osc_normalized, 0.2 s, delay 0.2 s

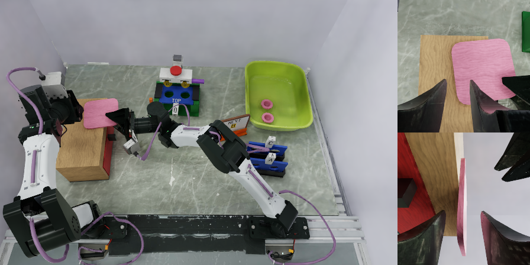R 351 285 132, -12 99 -1, 1 1 100, 46. L 345 380 207, 86 -2 -50, 4 -99 12, 31. Camera -178 0 946, 51 -3 -86, -1 -100 4

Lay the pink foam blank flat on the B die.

[0.000, 0.000, 0.000, 0.000, 0.000, 0.000, -0.02, -0.002, -0.002, 0.000, 0.000, 0.000, 0.000, 0.33]
